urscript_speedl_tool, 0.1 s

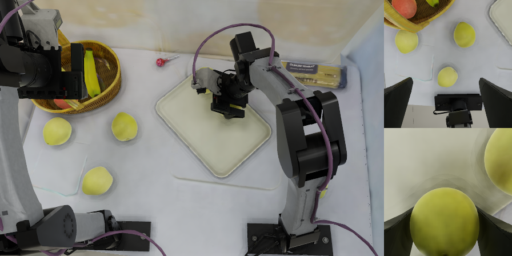R 63 853 365, -48 88 -1, 4 4 100, 68. L -290 573 286, 2 89 45, 100 -1 -4, 87. Camera 885, -4 94 33, 100 5 0

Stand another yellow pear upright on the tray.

speedl(in_tool([-0.002, 0.003, 0.002, 0.00, 0.00, 0.00]), a=5) # right
rq_move(171) # right
speedl(in_tool([0.000, 0.000, 0.000, 0.00, 0.00, 0.00]), a=5) # left
rq_move(0) # left
